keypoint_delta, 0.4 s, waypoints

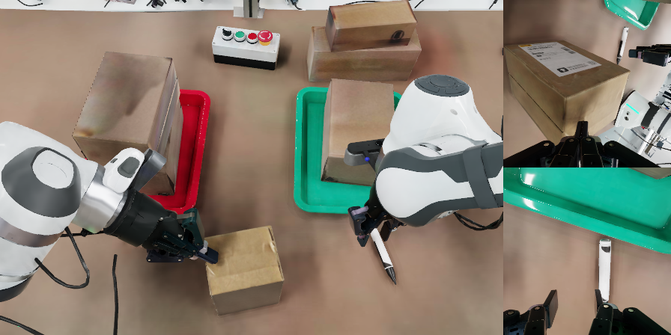R 232 780 286, -6 97 -25, 97 11 23, 43. L -71 670 213, 75 63 -21, 66 -70 26, 0. Camera 860, 0 87 49, 100 0 0

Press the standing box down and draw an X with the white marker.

R510504499517508514508500516 L500504500503497503497503500
